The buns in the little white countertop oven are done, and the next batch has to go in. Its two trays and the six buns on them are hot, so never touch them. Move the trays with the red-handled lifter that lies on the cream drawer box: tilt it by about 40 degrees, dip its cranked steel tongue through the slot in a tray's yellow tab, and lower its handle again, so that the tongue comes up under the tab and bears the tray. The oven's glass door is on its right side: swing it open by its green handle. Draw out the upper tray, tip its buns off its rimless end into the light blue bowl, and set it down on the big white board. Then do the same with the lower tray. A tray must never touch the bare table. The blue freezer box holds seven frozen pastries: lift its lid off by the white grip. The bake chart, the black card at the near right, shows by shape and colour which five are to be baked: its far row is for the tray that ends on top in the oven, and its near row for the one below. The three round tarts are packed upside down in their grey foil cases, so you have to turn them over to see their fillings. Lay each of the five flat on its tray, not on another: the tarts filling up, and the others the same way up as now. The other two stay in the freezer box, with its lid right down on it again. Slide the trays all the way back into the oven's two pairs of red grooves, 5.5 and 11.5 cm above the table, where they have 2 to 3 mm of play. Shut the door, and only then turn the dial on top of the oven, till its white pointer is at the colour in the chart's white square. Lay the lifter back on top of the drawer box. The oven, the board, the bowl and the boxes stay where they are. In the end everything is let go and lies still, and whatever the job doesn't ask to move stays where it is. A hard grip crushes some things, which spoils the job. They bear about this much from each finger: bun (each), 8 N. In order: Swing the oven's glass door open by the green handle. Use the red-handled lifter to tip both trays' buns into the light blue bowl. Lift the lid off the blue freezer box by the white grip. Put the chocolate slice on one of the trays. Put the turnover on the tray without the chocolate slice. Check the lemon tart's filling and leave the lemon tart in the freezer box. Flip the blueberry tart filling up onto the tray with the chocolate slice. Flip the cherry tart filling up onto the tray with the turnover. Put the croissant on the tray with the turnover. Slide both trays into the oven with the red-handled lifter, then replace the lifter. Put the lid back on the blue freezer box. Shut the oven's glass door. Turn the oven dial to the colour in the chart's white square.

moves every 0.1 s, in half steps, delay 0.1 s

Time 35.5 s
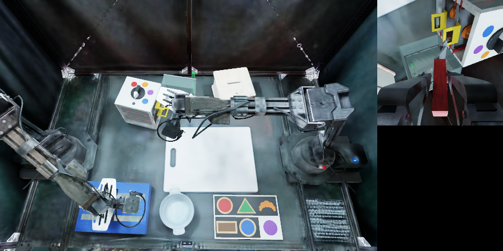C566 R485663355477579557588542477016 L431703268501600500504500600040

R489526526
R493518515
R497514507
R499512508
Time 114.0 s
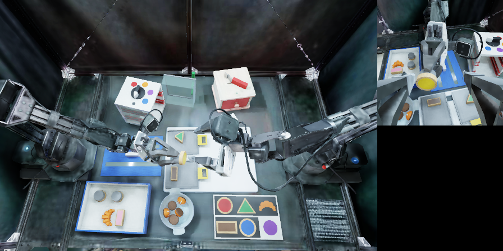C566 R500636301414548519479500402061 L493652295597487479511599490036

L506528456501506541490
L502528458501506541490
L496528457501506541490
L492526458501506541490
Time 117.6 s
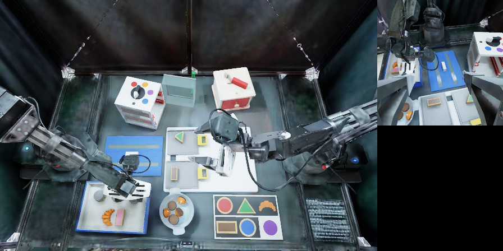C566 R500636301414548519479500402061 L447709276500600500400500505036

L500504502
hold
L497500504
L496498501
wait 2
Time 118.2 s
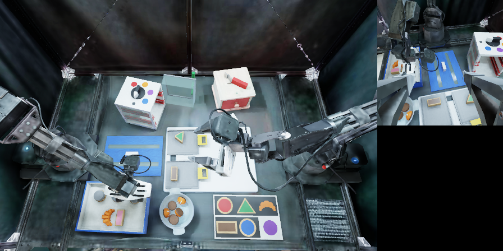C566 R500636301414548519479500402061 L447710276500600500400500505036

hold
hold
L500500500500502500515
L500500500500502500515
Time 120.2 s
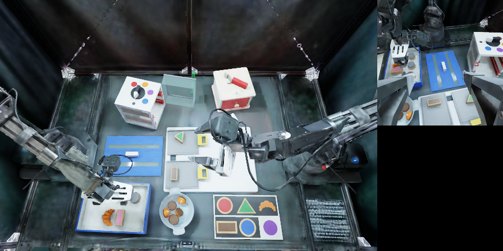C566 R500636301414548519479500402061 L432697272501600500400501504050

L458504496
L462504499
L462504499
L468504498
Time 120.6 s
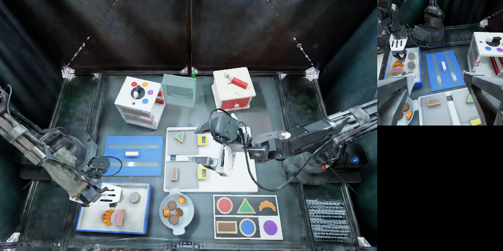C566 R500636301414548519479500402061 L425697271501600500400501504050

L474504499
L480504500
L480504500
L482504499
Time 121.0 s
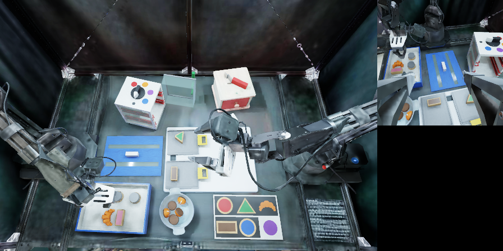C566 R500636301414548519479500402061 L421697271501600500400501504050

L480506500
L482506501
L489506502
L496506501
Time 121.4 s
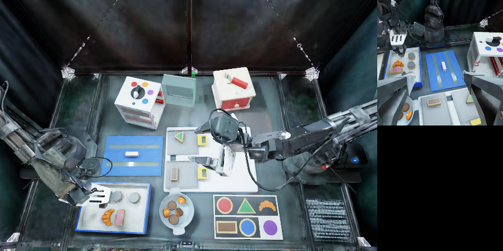C566 R500636301414548519479500402061 L419697271501600500400501504050

L498506502
L498504502
L498504502
L498504502
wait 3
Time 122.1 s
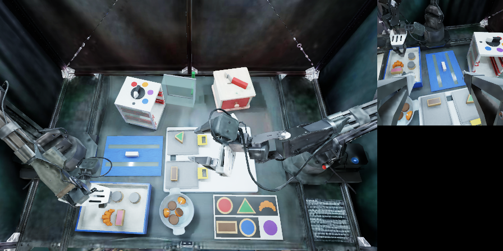C566 R500636301414548519479500402061 L418697271501600501400501504050

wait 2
L529508509
L555516520
L565514522
L567514523
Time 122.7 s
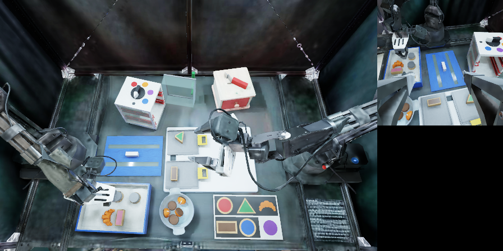C566 R500636301414548519479500402061 L423700274499600502400499505050

L565520524
L545530523
L521540518500500498500
L506544511
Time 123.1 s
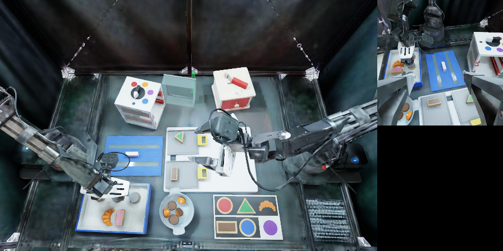C566 R500636301414548519479500402061 L430706278499600502400499504050

L501542506
L502520500498500500500
L501500494494498497500
L501494496
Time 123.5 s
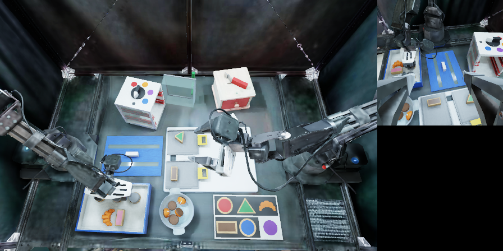C566 R500636301414548519479500402061 L430711278499600502400499504050

L500494498
L502496500
hold
L502496500500500500475
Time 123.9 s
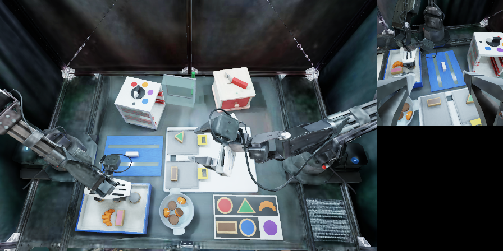C566 R500636301414548519479500402061 L430710277499600501400499504050

L502496500500502498475
L502496498498500498486
L502498500498500498490
L500500500500500500490
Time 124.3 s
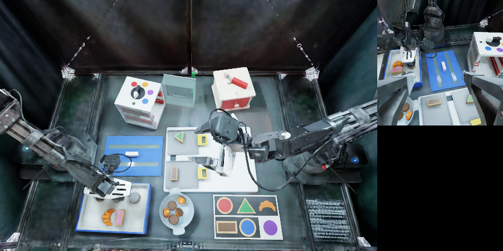C566 R500636301414548519479500402061 L430710277500600501400500504036

L500500500500500500490
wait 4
L500468500
L500436500
L521412494494500491490
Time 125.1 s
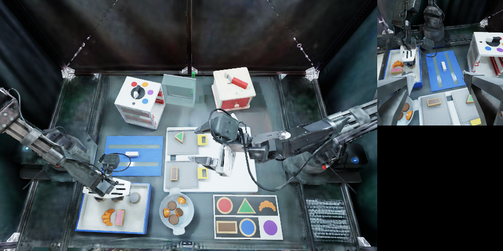C566 R500636301414548519479500402061 L429706278499600501400499504036

L541406489488502479490
L561430489484502468490
L573454489480502464490
L581466491481500460490
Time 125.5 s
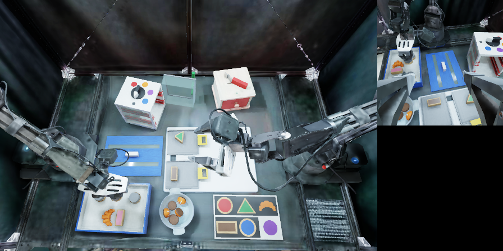C566 R500636301414548519479500402061 L437694276514599493401514505036

L583470493481500458490
L578470496483502458490
L577470500485502459490
L577466502486500457490
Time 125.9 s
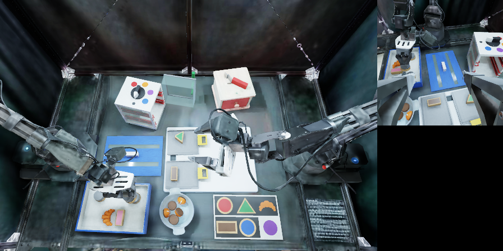C566 R500636301414548519479500402061 L450689275537591482408539503036

L577464504486500457490
L574462506488500455490
L573460510490500455490
L571456513490500455490
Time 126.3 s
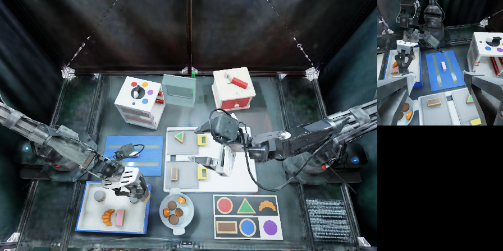C566 R500636301414548519479500402061 L463683275559577475421561499036

L570454515490500455490
L566452518492498456490
L564452518492498456490
L559454521494498456490
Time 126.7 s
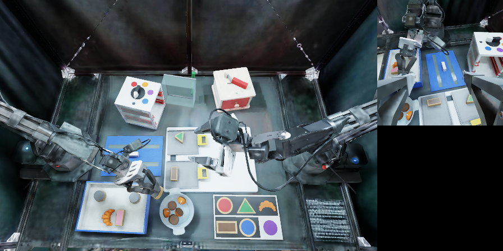C566 R500636301414548519479500402061 L475674278579554471442582495036

L557450523494498454490
L552448526496498455490
L547448529496496455490
L541450532498496455490
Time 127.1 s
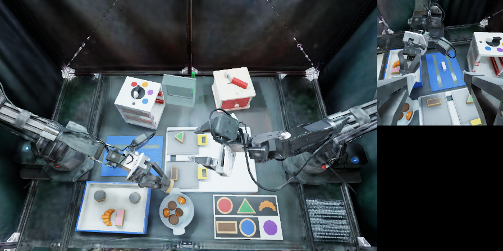C566 R500636301414548519479500402061 L483667281590534471463592491036

L538448534499496453490
L532450536498496455490
L526450537498494455490
L519452540499494453490
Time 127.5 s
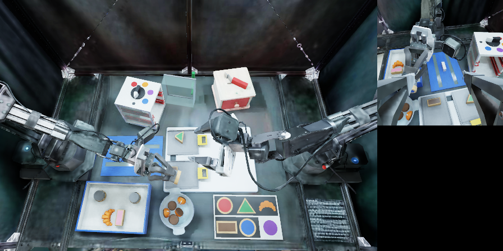C566 R500636301414548519479500402061 L489659287596508473488599489036

L513454541501494453490
L506456546501492453490
L499456549501490453490
L492460545500492455490
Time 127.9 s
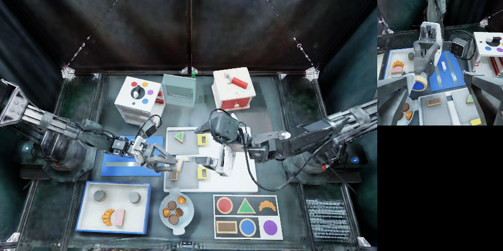C566 R500636301414548519479500402061 L490651293596482476515598488036

L486468540501492462490
L487474536500492469490
L487480528500494476490
L487486524502494480490
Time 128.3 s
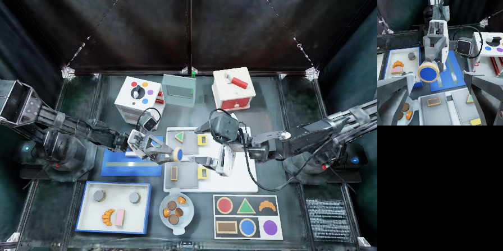C566 R500636301414548519479500402061 L488647299591464480534593488036

L487490524501494482490
L488488520501494484490
L488490518501494486490
L488490520501494486490
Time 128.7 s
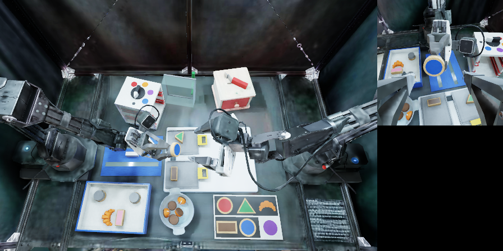C566 R500636301414548519479500402061 L487646301588456482542590488036

L490494521502494488490
L493494515502496490490
L496496509503498494490
L499496506
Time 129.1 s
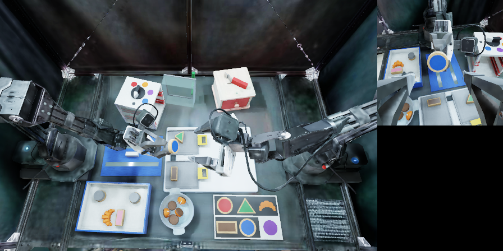C566 R500636301414548519479500402061 L486645303586452483546588489036

L499496506
L499496508
L499496504
L499496504
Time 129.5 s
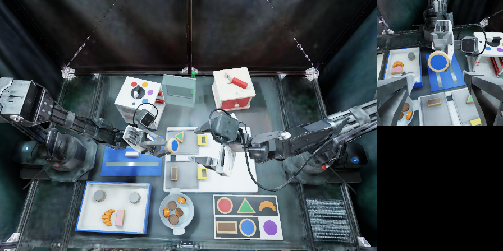C566 R500636301414548519479500402061 L486645304586452483547588490036

hold
hold
R477512512
R457522523498502500500
R461516525
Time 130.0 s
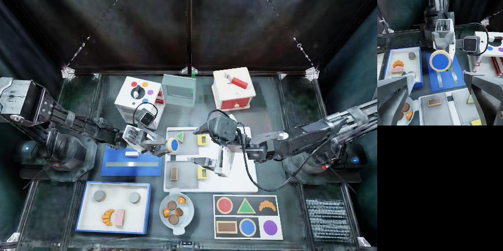C566 R497639302414548518479500402061 L485645304586452483547588490036

R462510517
R461510513
R470506509
R472504509
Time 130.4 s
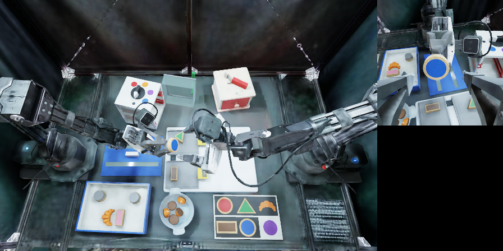C566 R491642305415549519478499402061 L485645304586452483547588490036

R474504509
R476502510
R478500510
R480498508
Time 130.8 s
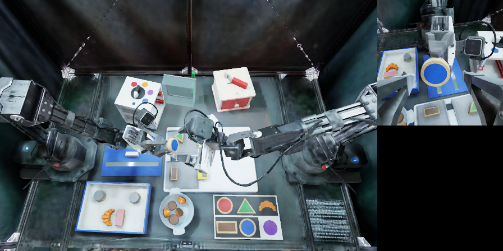C566 R487644305415549519478500402061 L485645304586452483547588490036

R482498507
R484496507
R489496502
R495490495500500502500
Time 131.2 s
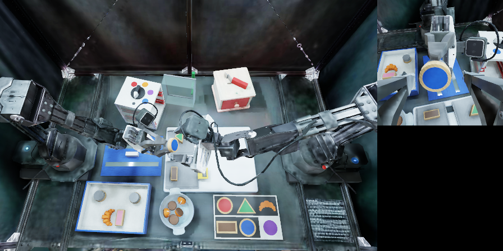C566 R485646306415549519478500402061 L485645304586452483547588490036

R497488493
R499488494
R499492496
R497490495
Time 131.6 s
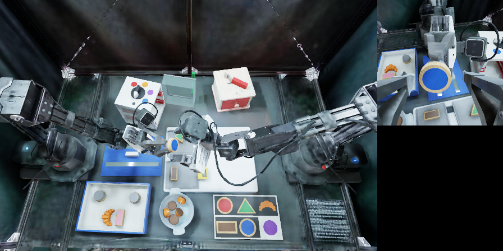C566 R485646305415549519478499402061 L485645304586452483547588490036

R498490498
R499490496
R498492498
R498494500500498502467
R500494500500498502467
R500494502500500502479
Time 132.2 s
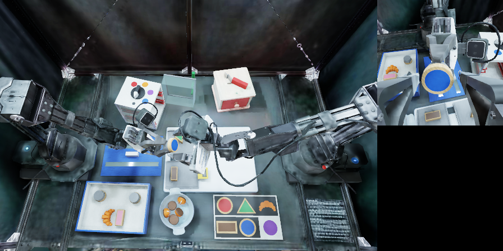C566 R485645304414548518479499402040 L486645304586452483547588490036

R501498504500500500489
R502498502500500500489
R500498502500500500489
R500496502
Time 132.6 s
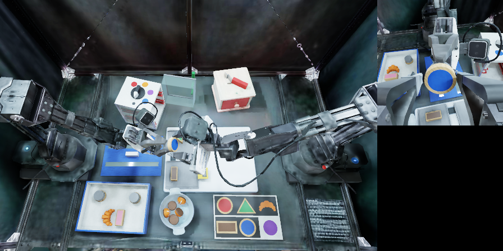C566 R485645304414548518479499402040 L486645304586452483547588490036

hold
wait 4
L500500498500500500517
L500500498498500500517
L500500500498500500512
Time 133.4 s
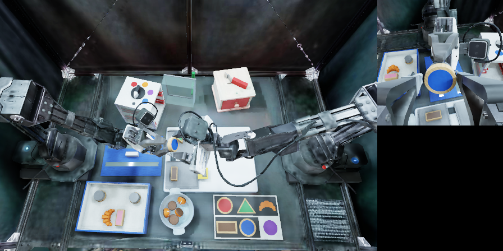C566 R485645305414548518479499402040 L485645304586452483547588490050

hold
hold
hold
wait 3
L479522504501500504500
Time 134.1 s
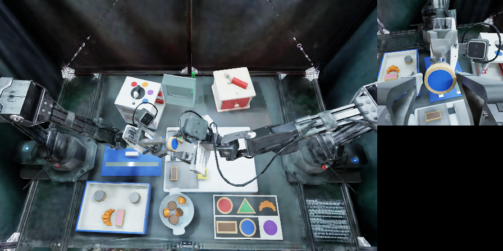C566 R485645305414548518479499402040 L485644304586451483548587490052

L454538506500500508500
L460538507500500508500
R527492497501502496490 L490542500502500521500
R552486491501502492490 L512552492504500533500
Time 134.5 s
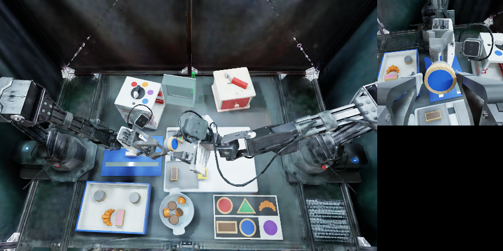C566 R486644305415549519478500402040 L480650304588456482543590489052

R539520499504506478490 L519562483504500542500
R515564509505508464490 L518560479504502543500
R498562510504508470490 L509542483502502531500
R492566511502508470490 L506542487502502531500
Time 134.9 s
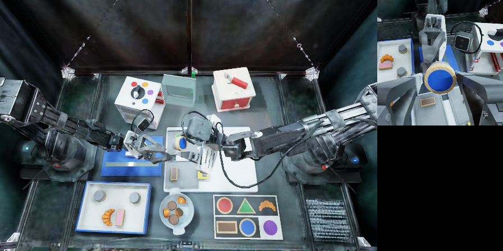C566 R490648306423559523475505403040 L484659301596477481521597491052

R490578512503506464490 L505550485503502537500
R492564511502504470490 L502538488503502527500
R494566509500504467490 L498542487503500529500
R497576506499502463490 L497548485504500535500
